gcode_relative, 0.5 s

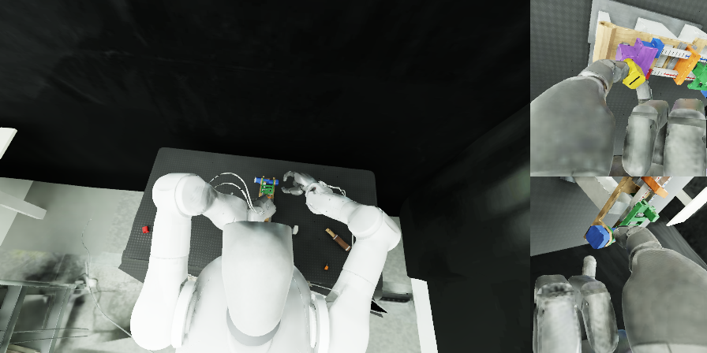R 540 -80 142, 1 66 -75, -99 13 10, 37, tips -45 -74 198, -41 -116 197, -21 -77 97, -3 -80 91, 17 -87 79. L 388 3 154, 17 18 -97, 85 -52 6, 16, tips -41 88 191, -40 111 192, -20 80 100, 0 82 92, 19 85 84. Camera 52 -12 1242, 43 2 -90, 10 -99 2

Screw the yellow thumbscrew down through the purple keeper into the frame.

T1 G91 G1 X15.3 Y12.8 Z-12.4 A2.7 B-4.1 C2.6 S38.8
T2 G91 G1 X0.0 Y0.0 Z0.0 A0.0 B0.0 C0.0 S0.0
